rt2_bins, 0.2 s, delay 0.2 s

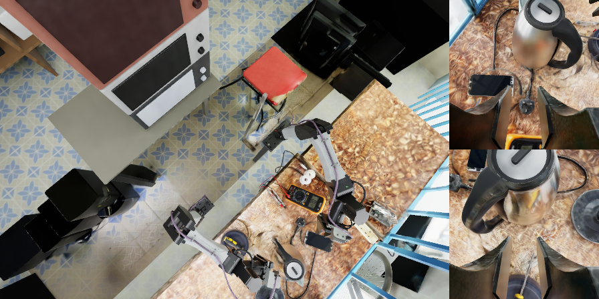R 390 -202 188, 71 50 -50, 57 -82 -1, 30. L 429 56 266, 43 -80 -43, -87 -48 2, 32. Camera 22 -125 1271, -13 13 -98, 68 73 0

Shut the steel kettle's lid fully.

0 128 129 128 128 127 129 165 128 128 128 128 128 128 161
